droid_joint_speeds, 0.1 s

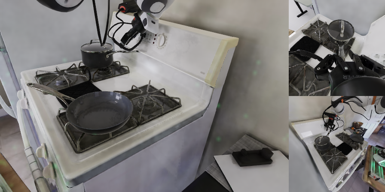R joints -19 44 29 -70 21 103 69, 708 158 173, -14 64 -75, 95 29 6, 48. Camera 76 -465 423, 68 52 -52, 63 -78 4

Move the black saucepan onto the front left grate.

[0.03, 0.02, 0.00, -0.10, 0.01, 0.14, -0.03, 0.46]
